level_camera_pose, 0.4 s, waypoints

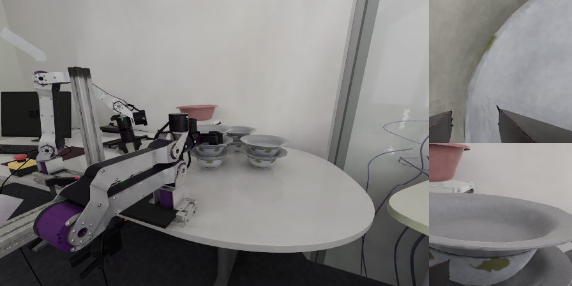R -37 157 674, 39 6 92, 92 -11 -38, 89. L -384 284 777, 9 99 6, 83 -10 55, 25. Camera 348, 0 27 96, 100 0 0
R491539418539506592592489462089 L404571444509599506583490555025

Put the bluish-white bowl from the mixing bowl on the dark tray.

L404573444509599506583490555000
